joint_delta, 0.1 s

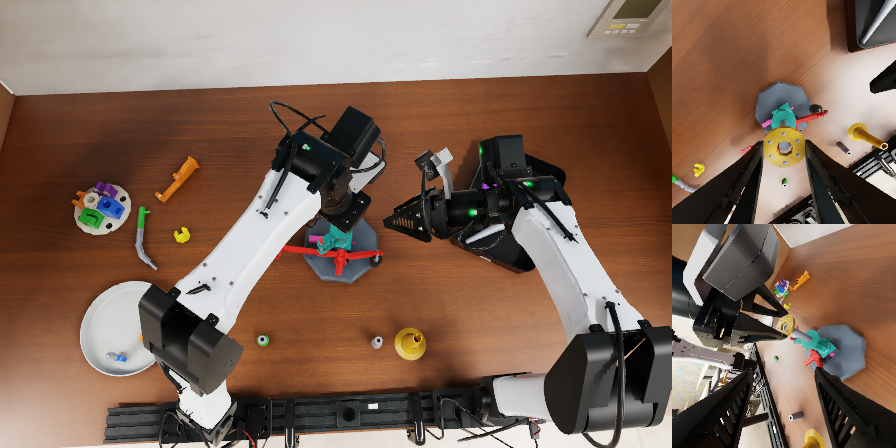R joints 2 89 67 -50 -63 -17, 304 -84 228, 10 90 -42, 57 -40 -72, 63. L joints -36 109 108 -75 1 4, 329 6 208, 17 -16 -97, -66 -76 1, 42. Camera 30 31 903, 37 -2 -93, -5 -100 0

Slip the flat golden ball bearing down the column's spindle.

R500500500500500500501 L499504502493495500458
